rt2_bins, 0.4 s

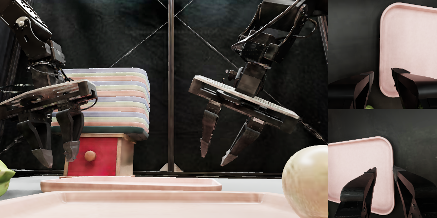R 37 -63 52, 52 32 -79, -14 -88 -45, 25. L 30 179 45, 10 -29 -95, -11 -95 28, 24. Camera -310 15 36, 97 1 26, 0 -100 1

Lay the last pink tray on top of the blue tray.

0 128 128 128 128 128 129 136 128 128 128 128 128 128 133
